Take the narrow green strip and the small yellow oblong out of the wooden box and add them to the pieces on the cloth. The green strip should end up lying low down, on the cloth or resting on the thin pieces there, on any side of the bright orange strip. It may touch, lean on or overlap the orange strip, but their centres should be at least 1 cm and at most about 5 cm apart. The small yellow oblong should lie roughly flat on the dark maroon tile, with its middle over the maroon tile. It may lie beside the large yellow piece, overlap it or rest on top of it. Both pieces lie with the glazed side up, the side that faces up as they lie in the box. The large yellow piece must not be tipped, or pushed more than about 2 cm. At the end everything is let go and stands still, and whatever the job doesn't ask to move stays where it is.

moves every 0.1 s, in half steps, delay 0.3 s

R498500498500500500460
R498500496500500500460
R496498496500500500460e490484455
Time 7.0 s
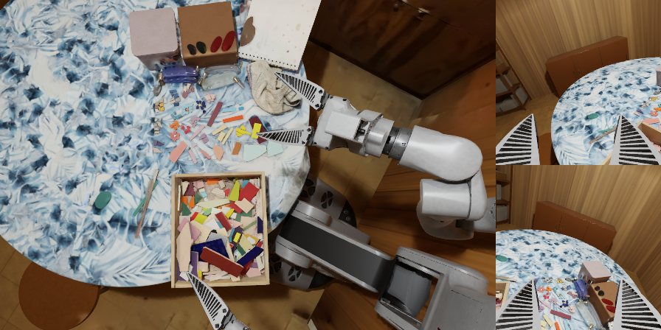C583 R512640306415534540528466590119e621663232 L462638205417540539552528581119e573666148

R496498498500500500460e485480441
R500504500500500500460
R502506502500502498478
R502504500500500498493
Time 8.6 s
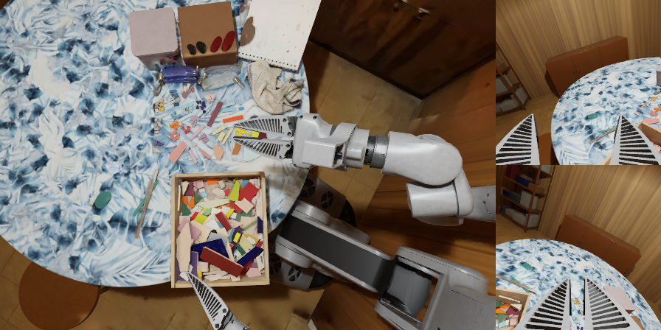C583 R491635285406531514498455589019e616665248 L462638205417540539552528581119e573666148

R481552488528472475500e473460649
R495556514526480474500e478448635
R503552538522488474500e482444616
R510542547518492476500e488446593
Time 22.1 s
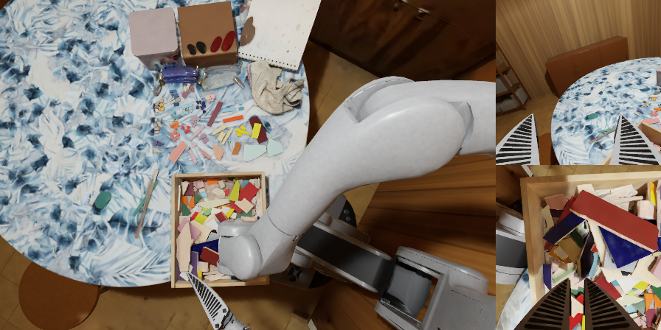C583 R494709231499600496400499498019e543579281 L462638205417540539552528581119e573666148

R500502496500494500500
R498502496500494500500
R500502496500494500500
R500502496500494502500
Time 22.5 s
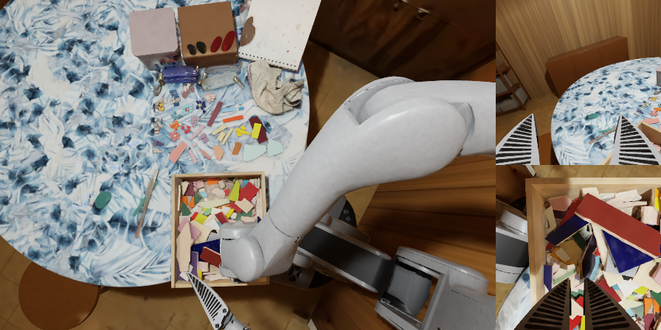C583 R494709230499600496400499494019e543579281 L462638205417540539552528581119e573666148

R500502496
hold
hold
hold
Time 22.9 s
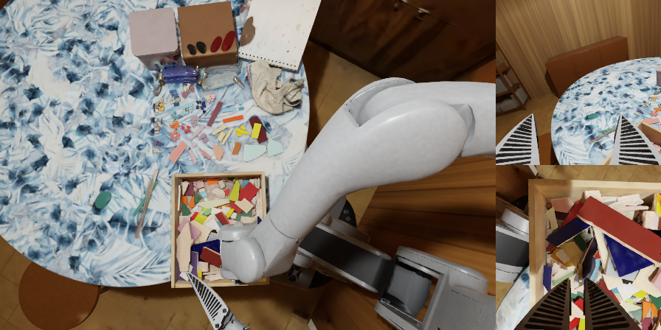C583 R494709230499600495400499491019e543579280 L462638205417540539552528581119e573666148

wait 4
R498510500502500496500e495512486
R495528492505502488500e486536457
R496542480509504483500e482556435
R500536474505502488500e487550441
R504520482501500494500e496526472
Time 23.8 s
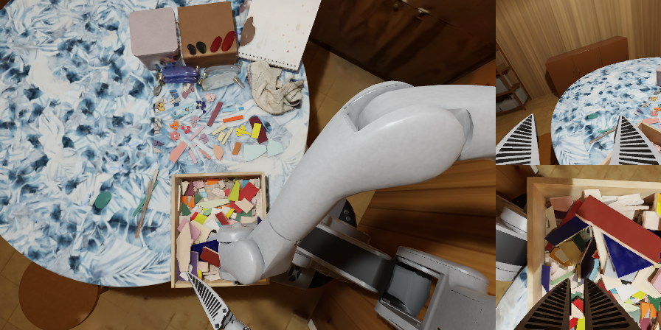C583 R493711230502600498400502491019e542581277 L462638205417540539552528581119e573666148

R505508493
R506502497
R504502498
R504502498
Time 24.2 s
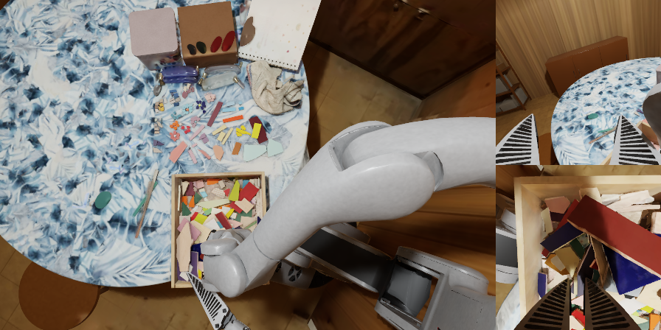C583 R492715227507600500401507492019e540587270 L462638205417540539552528581119e573666148

R504502498
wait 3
R500500500500500500495
R500500502500500500495
R500500500500500500495
R500500500500500500495
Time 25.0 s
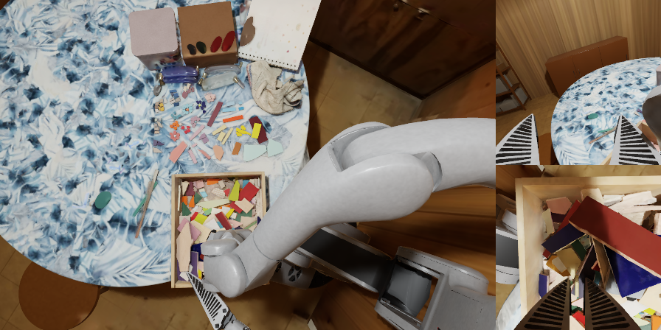C583 R493716227508600500401507492018e540588270 L462638205417540539552528581119e573666148

R500500500500500500495
R500500500500500500495
R500500500500500500495
hold
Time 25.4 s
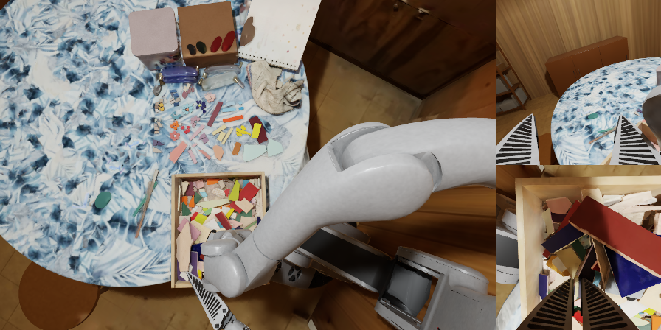C583 R493716227507600500401507492008e540588270 L462638205417540539552528581119e573666148

hold
hold
hold
R500500500500500500507
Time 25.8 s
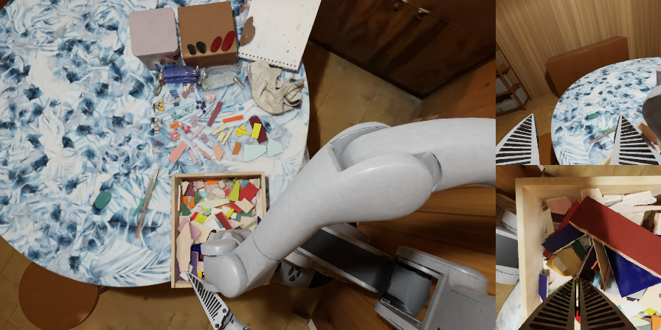C583 R493716227508600500401507492004e540586271 L462638205417540539552528581119e573666148

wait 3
R499476514e501480510
R497432534e507442532
R493418539e509432535
R494450521e506458520
R498482504
R502494498
R502496498
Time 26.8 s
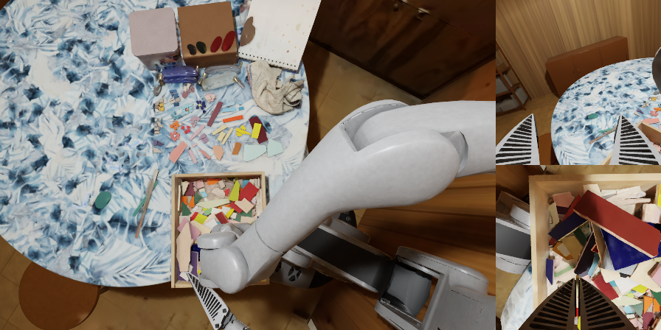C583 R492705233507600501401507492004e541579275 L462638205417540539552528581119e573666148

R502498496
hold
hold
hold
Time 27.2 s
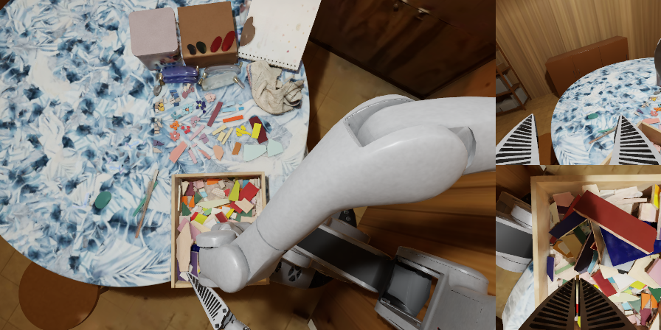C583 R492704232507600500401507492004e541578275 L462638205417540539552528581119e573666148

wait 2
R499500506500504498500e500502504
R496500520496514498500e503502516
R492500541492528499500e511502535
R488500563490542499500e517504555
R485498582488556497500e526506566
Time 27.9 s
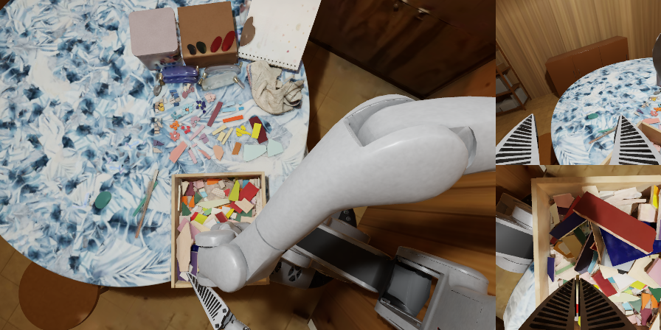C583 R492704233508600498400508496004e542578278 L462638205417540539552528581119e573666148

R487500602486566495500e535508577
R490502615484574495500e546512586
R497504625481582494500e557516593
R506506634479588492500e569518594
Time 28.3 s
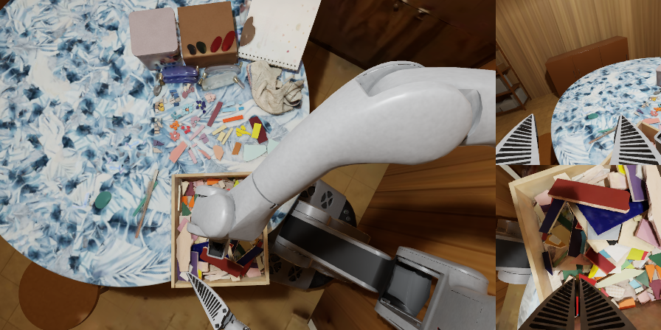C583 R491703248508599485405512530004e547578289 L462638205417540539552528581119e573666148

R515506641479590492500e578520591
R525508642479590490500e588522586
R539510639477590488500e597526578
R548512634477590488500e603528571
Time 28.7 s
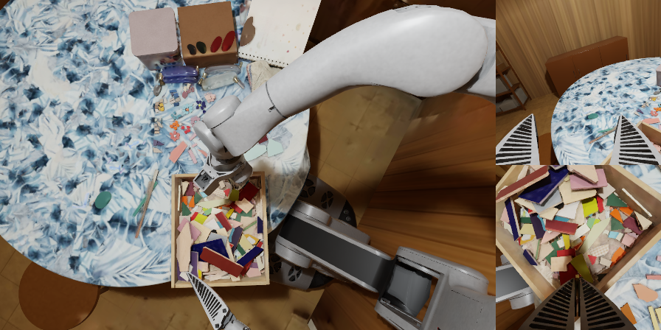C583 R492704272498595468439525576004e560581307 L462638205417540539552528581119e573666148

R556512628477586488500e608528561
R561514617477580490500e605526547
R564514605477572490500e600526535
R562510591477564492500e591524526
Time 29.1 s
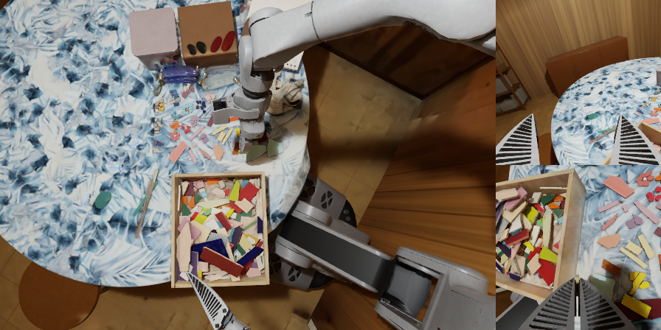C583 R500705297481589458496542591004e579585321 L462638205417540539552528581119e573666148

R559512577479556492500e580522517
R554512561483544491500e565518510
R542510544487532493500e549514506
R532510525493520495500e532508503
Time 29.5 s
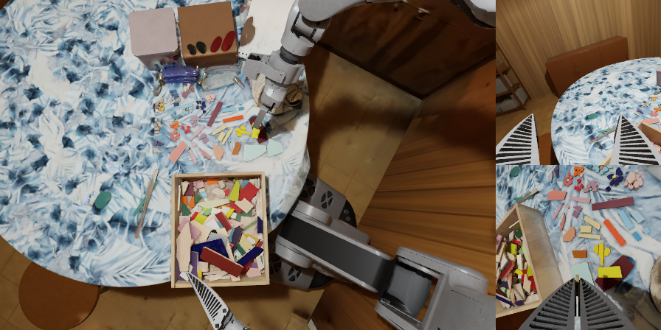C583 R511706314465583456537555574004e596589327 L462638205417540539552528581119e573666148

R521508510498508496500e518502502
R510504501
R504500500
R504502500
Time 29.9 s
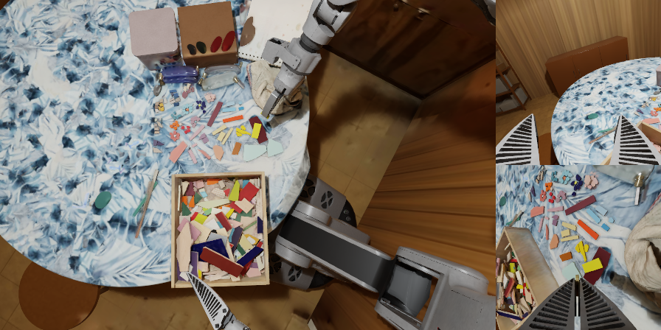C583 R517707320460581458550558564004e603592328 L462638205417540539552528581119e573666148

R504502500
R506502499
R504502498
hold
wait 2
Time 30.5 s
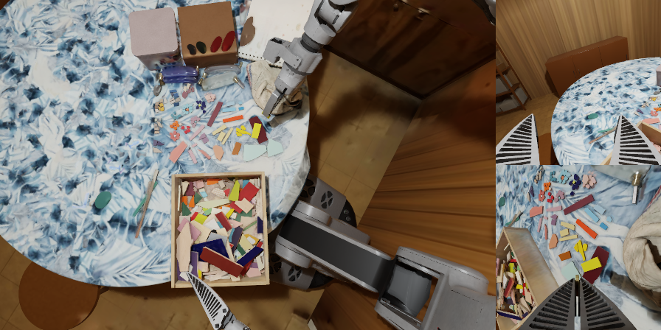C583 R517707320460581457550558564004e602593328 L462638205417540539552528581119e573666148

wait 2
R493524495e492510499
R476578480506500497500e465534493
R465622463510500495500e446554485
R476612458505500493500e452552484
R494560474e475530490
R499520494
R494502505
